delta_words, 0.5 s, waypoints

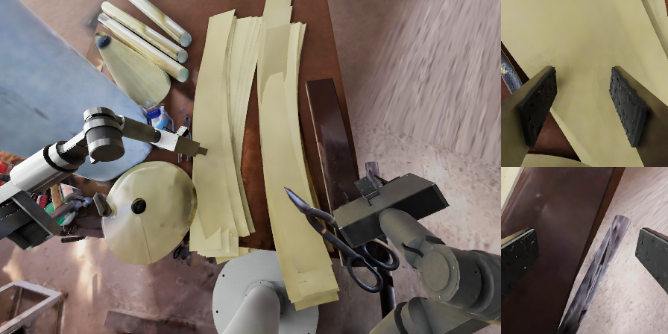R 193 549 117, 9 87 48, 86 -31 40, 75. L -279 640 293, 32 94 15, 88 -23 -42, 41. Camera 694, -14 94 32, 99 15 0

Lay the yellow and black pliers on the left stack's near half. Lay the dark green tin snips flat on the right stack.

R left 34 up 6 near 101 tipnear 26 ccw 15 tipleft 1 open 5 L left 62 up 5 away 109 tipnear 11 ccw 25 tipleft 15 open 1
